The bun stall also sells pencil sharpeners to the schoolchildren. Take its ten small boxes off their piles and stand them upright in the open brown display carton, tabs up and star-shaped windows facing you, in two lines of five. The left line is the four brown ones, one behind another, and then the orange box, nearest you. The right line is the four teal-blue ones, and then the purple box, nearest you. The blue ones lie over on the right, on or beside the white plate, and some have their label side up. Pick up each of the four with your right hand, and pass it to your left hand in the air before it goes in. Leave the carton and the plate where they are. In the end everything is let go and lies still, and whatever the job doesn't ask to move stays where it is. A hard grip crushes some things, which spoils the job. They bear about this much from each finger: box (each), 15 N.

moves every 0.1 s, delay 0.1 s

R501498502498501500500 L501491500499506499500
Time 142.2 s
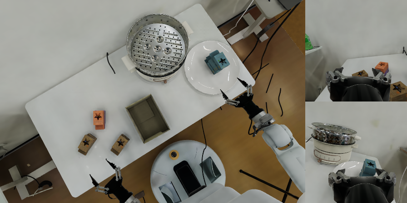C582 R588722304451532581578476557091e666676166 L436721206427519566568524569090e526676075

R501495505496501500500 L501483501498513498500
R502489513494502500495 L502475501497525496495
R503487520491503500495 L506475503495534494495
R502485528488504500494 L507499505494538496494
R502486534486505499494 L510526509494539496494
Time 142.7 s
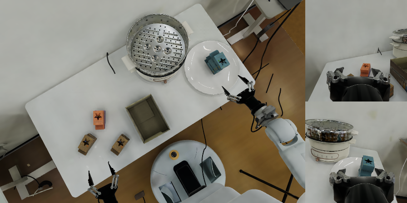C582 R591722309456548576582486556086e668677175 L442713210470528591595518526085e504664069

R499491538486505500494 L507549508493538494494
R498497539486505500494e532480583 L506553512494537494494
R498503534488504500494e547455586 L507554514494536494494
R499512526488501495494e540448582 L507551517494536494494
R500509519492500495494 L502537516495526496494
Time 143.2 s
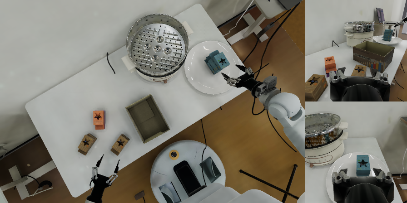C582 R590725323462567564587501550077e674675202 L452739215541536584589504455076e469664084

R498504512496500497494 L497523515497517498494
R499502506498500499494e504490516 L499511508499508499494
R499501502500500499495e504492508 L496503505
R501500502
hold
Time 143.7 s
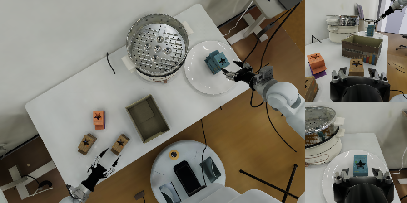C582 R590726327464570562587501549069e678668214 L451744219553537576582501442068e461673100

hold
hold
R499502501 L500503502501500499500
R499504503 L501504503
R500504504e507483514 L502504502
R500505505500500499495e509477518 L501504502500500499495
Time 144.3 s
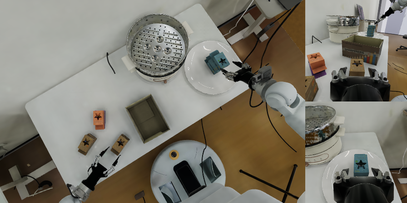C582 R588726327463569562587502549069e678666216 L451745220553536576582501443068e461675102

R502507504500500497495 L502505503500500499495
R501505504500500499494 L503504503500500499494
R499504504500500500494e505482515 L502504503500500499494
R499505505500500500494e506476520 L502505503500500500495
R501505504 L503505502
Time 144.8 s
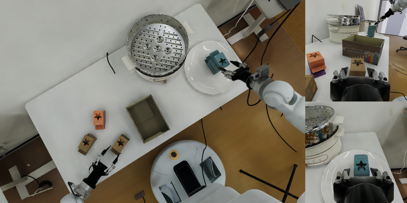C582 R588729329464570562587502549060e681659223 L452748221553536577582500443059e461677103

R501504505 L502504502
R499505505e501486514 L502505503e497500504
R499504504e502482516 L502505503e497499503
R501505504 L502505502
R500505505 L500504502
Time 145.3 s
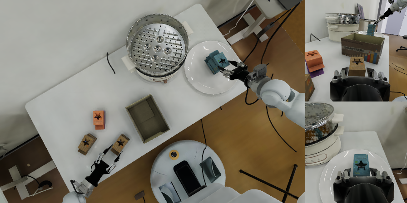C582 R587732331464570562587501549059e681653229 L453750223553536577582500443059e461677105

R500504504e499494509 L501504502
R498504504500500500495e499493510 L502505503500500500495
R500505505500500499495 L502505503500500500495
R500504505501500500494 L502504503501500500494
R500502503501500500494 L501502501500500500494
